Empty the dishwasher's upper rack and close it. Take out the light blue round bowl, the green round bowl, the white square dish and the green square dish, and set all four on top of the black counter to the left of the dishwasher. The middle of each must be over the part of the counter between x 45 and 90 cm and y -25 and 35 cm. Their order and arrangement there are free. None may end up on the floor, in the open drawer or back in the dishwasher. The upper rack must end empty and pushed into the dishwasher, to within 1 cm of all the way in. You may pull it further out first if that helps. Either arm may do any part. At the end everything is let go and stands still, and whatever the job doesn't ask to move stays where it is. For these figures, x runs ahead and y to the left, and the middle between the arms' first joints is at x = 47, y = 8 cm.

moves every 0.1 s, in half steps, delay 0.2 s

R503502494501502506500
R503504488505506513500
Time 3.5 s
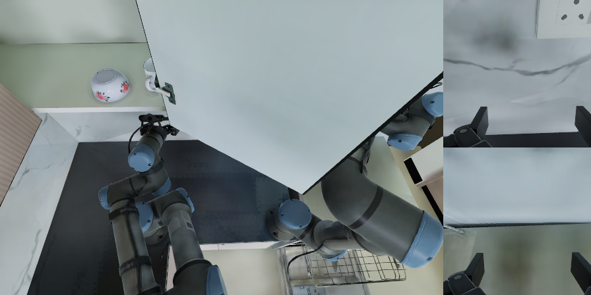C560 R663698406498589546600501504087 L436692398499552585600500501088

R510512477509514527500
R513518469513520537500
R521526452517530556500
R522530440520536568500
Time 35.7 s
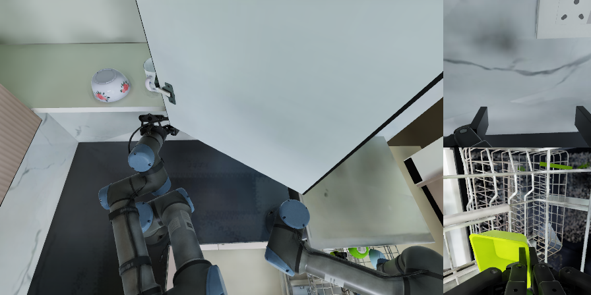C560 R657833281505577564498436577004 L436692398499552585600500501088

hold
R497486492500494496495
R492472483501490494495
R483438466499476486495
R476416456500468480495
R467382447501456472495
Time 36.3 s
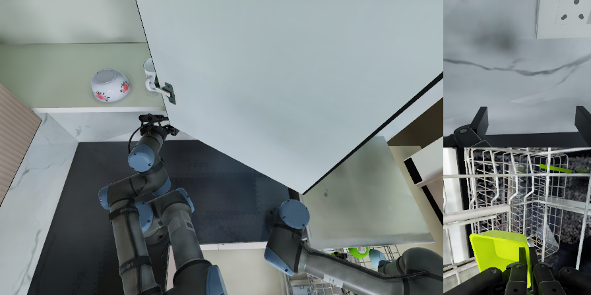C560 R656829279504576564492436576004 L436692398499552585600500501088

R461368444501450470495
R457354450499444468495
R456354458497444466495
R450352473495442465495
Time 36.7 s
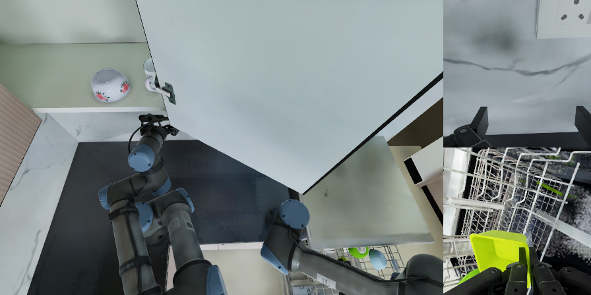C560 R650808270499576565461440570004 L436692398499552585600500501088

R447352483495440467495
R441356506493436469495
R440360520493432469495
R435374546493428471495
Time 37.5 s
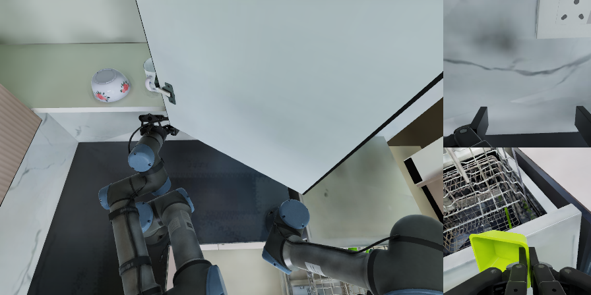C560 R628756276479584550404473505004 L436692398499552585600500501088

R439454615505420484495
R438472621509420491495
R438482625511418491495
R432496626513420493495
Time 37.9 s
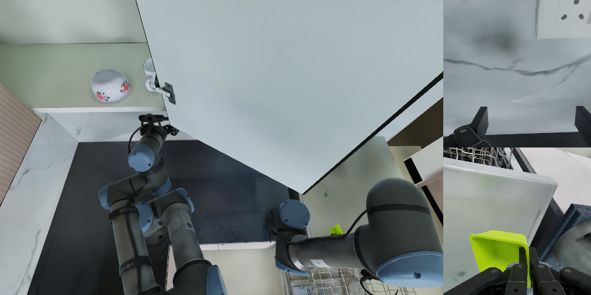C560 R618748294466585539410482461004 L436692398499552585600500501088

R428502626515420493495
R420510625516420496495
R416514625518420496495
R406518620519422494495
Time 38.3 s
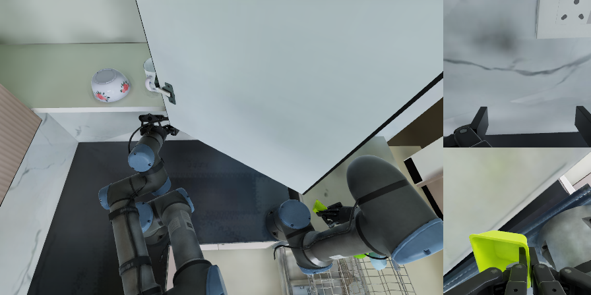C560 R604748320452585523446492416004 L436692398499552585600500501088

R403522617521424494495
R395526615523428494495
R391528612525432494495
R387526608527438492495
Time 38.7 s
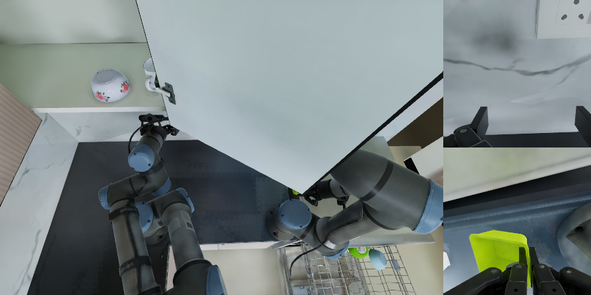C560 R586752342447584509492505400004 L436692398499552585600500501088

R386526606529440493495
R386526604531444491495
R384528602531448489495
R401532587525458488495
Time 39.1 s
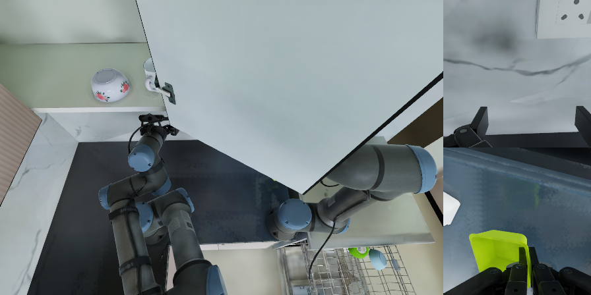C560 R568756360449586504527520406004 L436692398499552585600500501088

R417538572521464490495
R448538545513478493495
R465534529511484495495
R487524511504494498495
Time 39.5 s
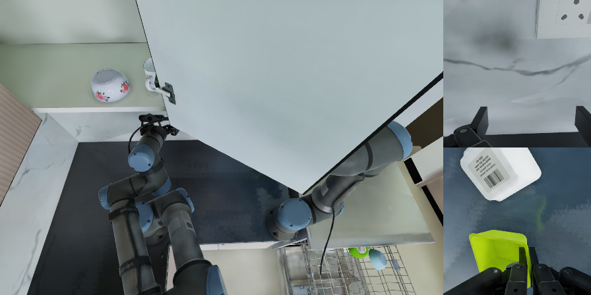C560 R551762375453588505552532420004 L436692398499552585600500501088

R493516505
R500508500
R500504498
hold
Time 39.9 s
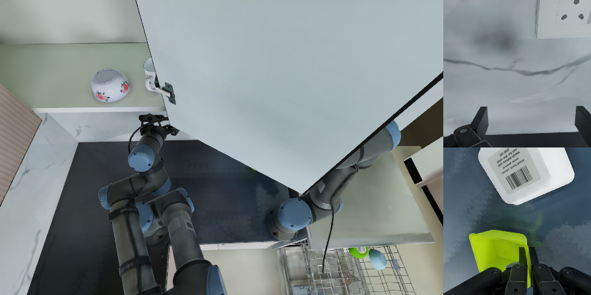C560 R548766378454589506556534424004 L436692398499552585600500501088

hold
hold
R500500498500500500521
R500500500500500500521
R500500500500500500521
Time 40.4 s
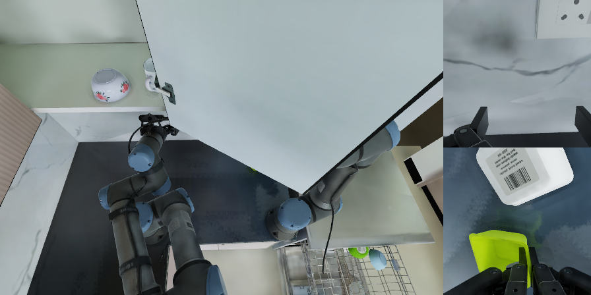C560 R548766377454589506556534424004 L436692398499552585600500501088

R500500500500500500510
hold
hold
R504490500
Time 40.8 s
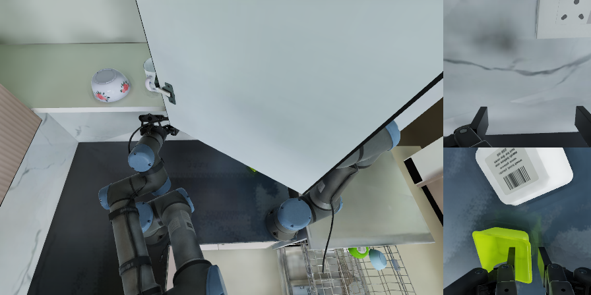C560 R548766377454589506556534424025 L436692398499552585600500501088

R506480501
R521460494498506502500
R531450489495512506500
R555448475493528513500
R567454466490538521500
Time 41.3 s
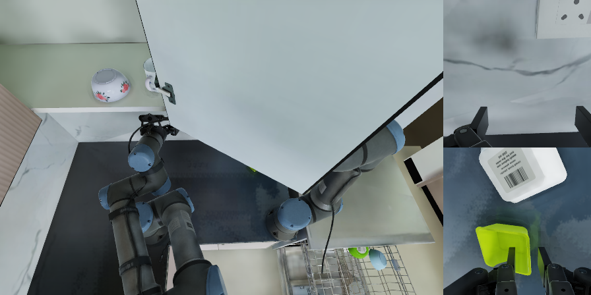C560 R550762377454588506554533423025 L436692398499552585600500501088

R587468448485556527500
R594478441483564531500
R601486435483574529509
R598486439485574529509
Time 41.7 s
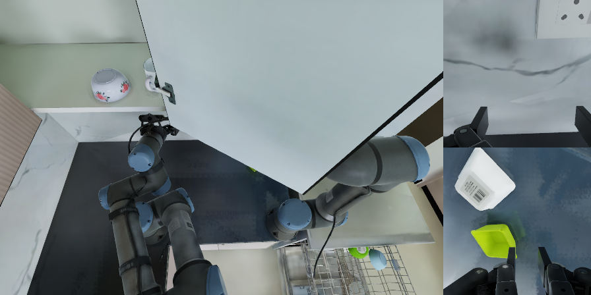C560 R566754368443581515520532407025 L436692398499552585600500501088

R596488439486576525516
R594486439488576523507
R590486438490578521513
R586486440490578521507
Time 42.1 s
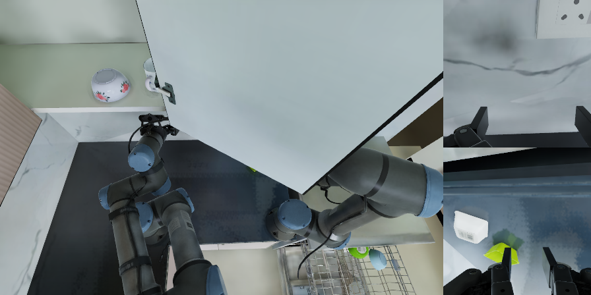C560 R584752357443574536470523407041 L436692398499552585600500501088

R582488439492580519513
R580488439492580517507
R578490437494580518513
R578490437494578518507
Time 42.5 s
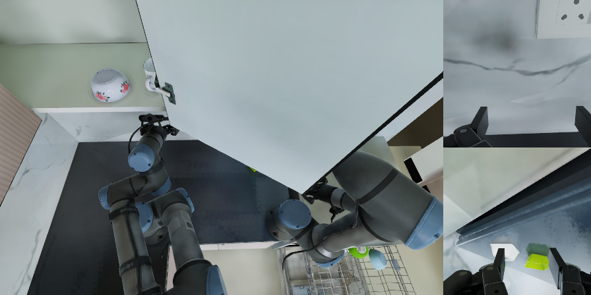C560 R597750347456570556431513429050 L436692398499552585600500501088

R579492433496578520514
R579492431496578520508
R579496427498580520514
R580498423498580520508
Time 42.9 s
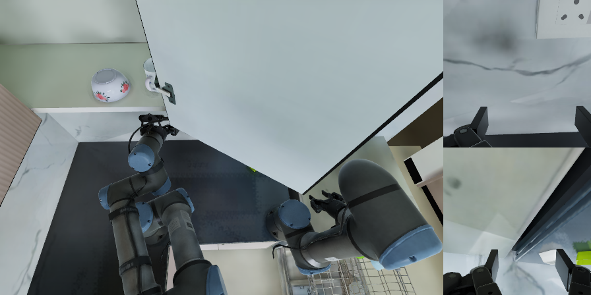C560 R614748333484568571403500478067 L436692398499552585600500501088

R580502417500578520511
R580504415504578522505
R583510409506576525500
R585512408510576525500
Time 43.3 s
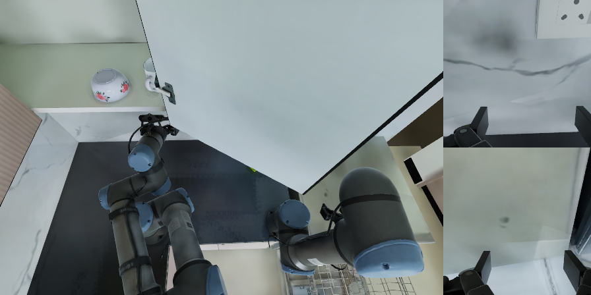C560 R628748319511568572405487528079 L436692398499552585600500501088

R588520402513574527500
R588526400517574528500
R592538398521572530500
R594546398525570531500
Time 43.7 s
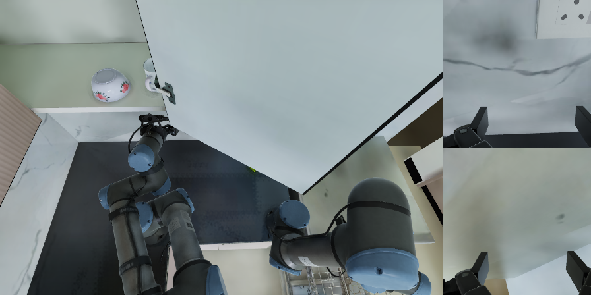C560 R642751304531567567428471562079 L436692398499552585600500501088

R598562403531564533500
R597572407533560533500
R596588417535554531500
R594596422537552532500
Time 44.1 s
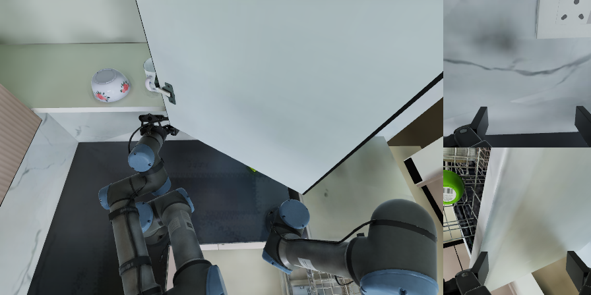C560 R662762283547564561473445579079 L436692398499552585600500501088

R591608434539546532500
R588614442539542532500
R583622454539538530500
R582626458540536528500
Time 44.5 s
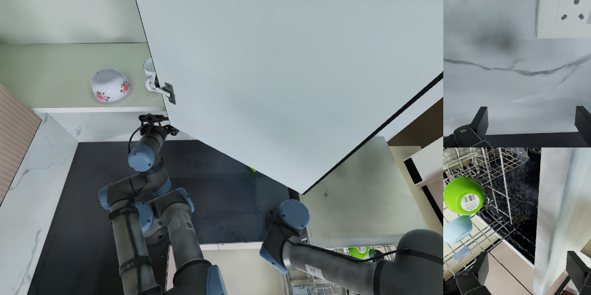C560 R679781271553559560509425566079 L436692398499552585600500501088

R579632467540534528500
R577634471538532528500
R574636479537530530500
R574638481535528529500
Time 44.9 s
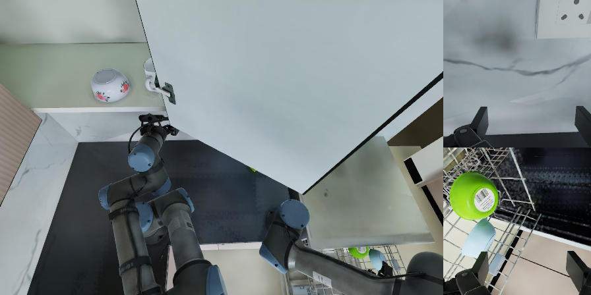C560 R694804264557554562535416541079 L436692398499552585600500501088

R566624486532526525500
R557612489526524523500
R539578494519516516500
R529556495513510511500
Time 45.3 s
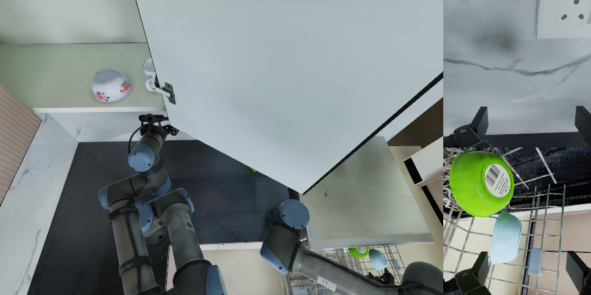C560 R705825261559551563553417518079 L436692398499552585600500501088

R510524497506504505500
R504512500
hold
hold
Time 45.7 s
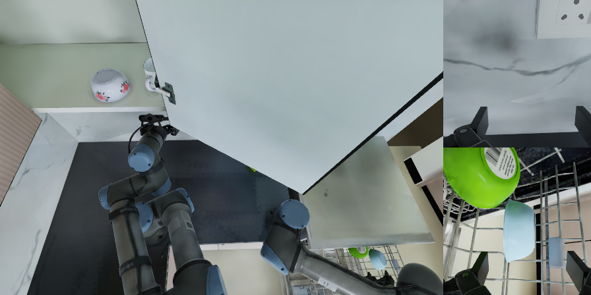C560 R710834260559550563559419509079 L436692398499552585600500501088

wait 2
R509510511
R520518522
R529526535
R531528537500498500500
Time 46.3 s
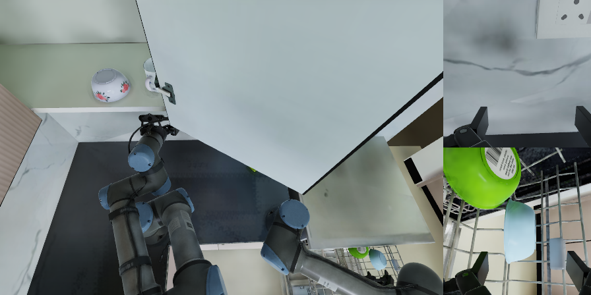C560 R711836262559550563559419509079 L436692398499552585600500501088

R525526531
R520520522
R516514518
R516512518
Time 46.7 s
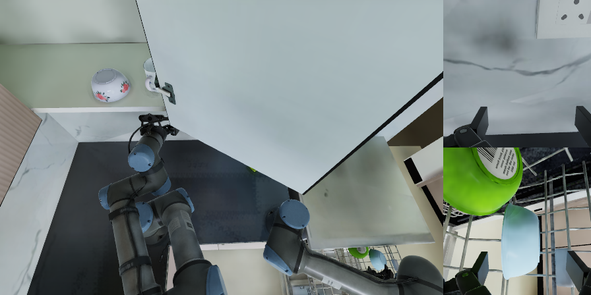C560 R716840267559550563559419509079 L436692398499552585600500501088

R515510513
R511508511
R513496513502500496500
R515486515505500494500
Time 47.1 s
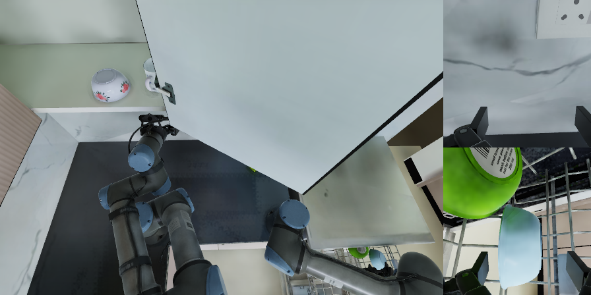C560 R718842270559550563559419509079 L436692398499552585600500501088

R515478515507500493500
R517476512509500493500
R513482509509500493484
R509484507509500493484
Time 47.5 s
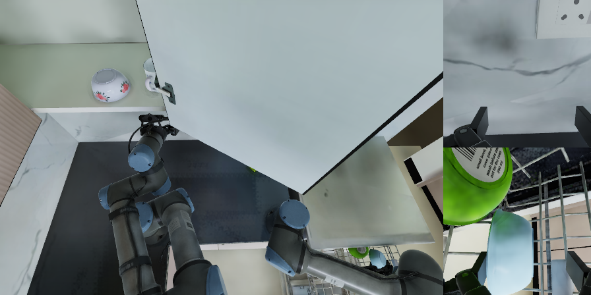C560 R721840273561545565555417506079 L436692398499552585600500501088

R507488507507500491473
R507488509509500491487
R508492505505500494488
R504494502
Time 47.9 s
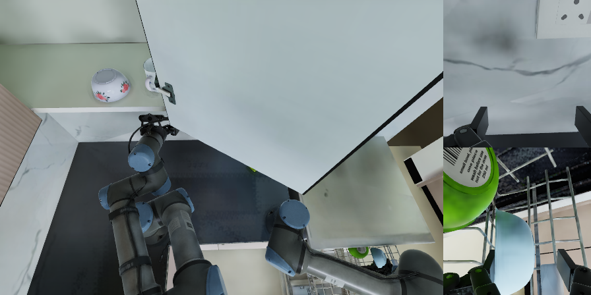C560 R723837274563539567551414502052 L436692398499552585600500501088

hold
hold
hold
hold
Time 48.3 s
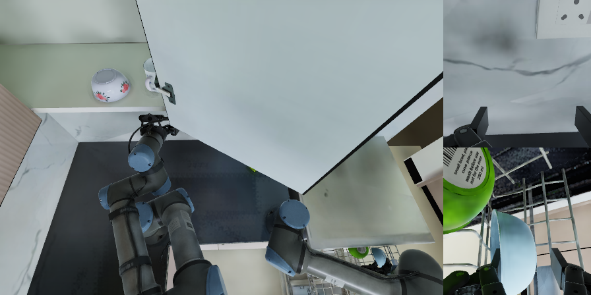C560 R723837275563538568551414501051 L436692398499552585600500501088

hold
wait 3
R496508500500500500483
R492514499500500500483
R496508504502500498476
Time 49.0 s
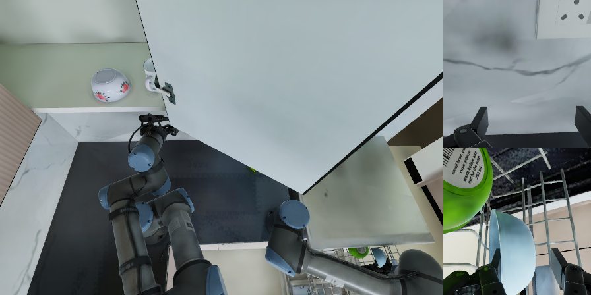C560 R723837275563538568550414501051 L436692398499552585600500501088

R501498506504500496491
R505488511506500497484
R509484513504500496485
R513480513505498494477
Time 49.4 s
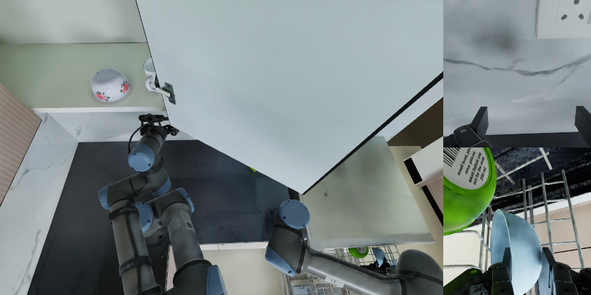C560 R723837275564536568549413499033 L436692398499552585600500501088

R517478512505498492478
R517478512505500492470
R517478512505500494471
R509482509502500498474
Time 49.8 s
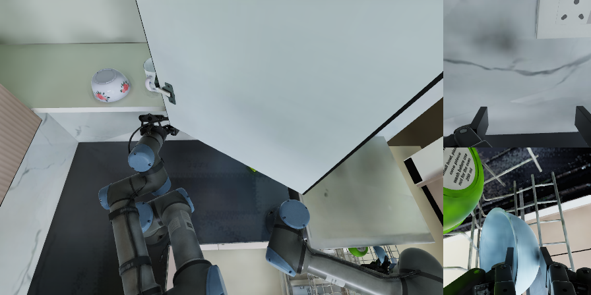C560 R725834278565531570546411497025 L436692398499552585600500501088

R504486502502500500478
R493480493498500502480
R483474484498500504482
R469468469493500507484
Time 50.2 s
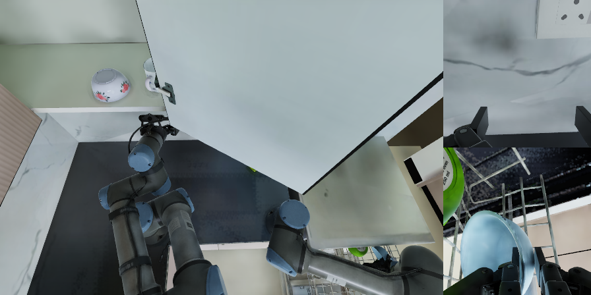C560 R726830279565530570546411496016 L436692398499552585600500501088

R461470462491500509486
R465480465491500507486
R476488474493502505487
R487498485498502504488
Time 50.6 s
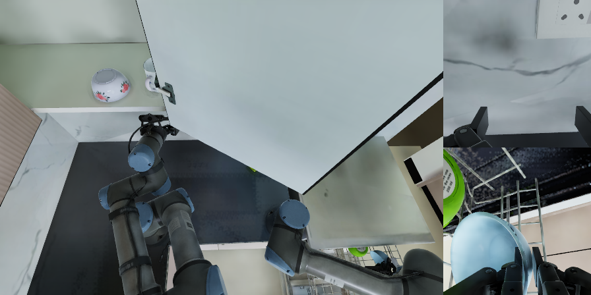C560 R721825274563535569549413500012 L436692398499552585600500501088

R493500493500502502488
R498502498500500500493
R498502500500500500493
R500502500500500500493
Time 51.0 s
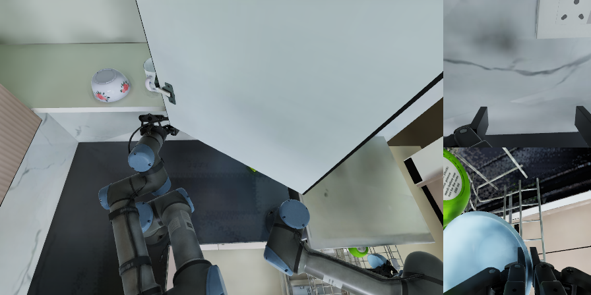C560 R719823271563537568550413501007 L436692398499552585600500501088

hold
hold
hold
hold
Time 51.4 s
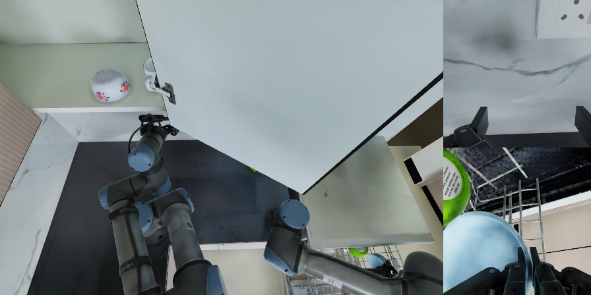C560 R719823271563537568550413501007 L436692398499552585600500501088

R490488497494500503493
R480476496487500505493
R463442490473500511493
R451418487462500515493
R435386482448502521493
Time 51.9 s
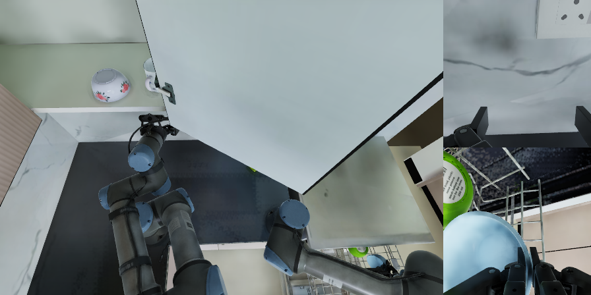C560 R717821271562543566552415505007 L436692398499552585600500501088

R426374479441502525493
R419364480437502528493
R417366484439500530493
R414370500443500531493
